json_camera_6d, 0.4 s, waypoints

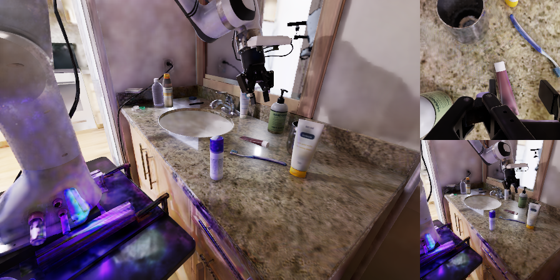R 172 -135 628, 21 97 10, -89 23 -39, 54. Camera 325, 2 -89 -45
{"arm": {"position": [0.172, -0.135, 0.628], "rotation": [0.402, 0.005, -0.916, -0.892, 0.230, -0.390], "gripper": 0.054}}

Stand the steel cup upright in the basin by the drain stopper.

{"arm": {"position": [0.235, -0.128, 0.559], "rotation": [0.250, 0.505, -0.826, -0.968, 0.102, -0.230], "gripper": 0.047}}
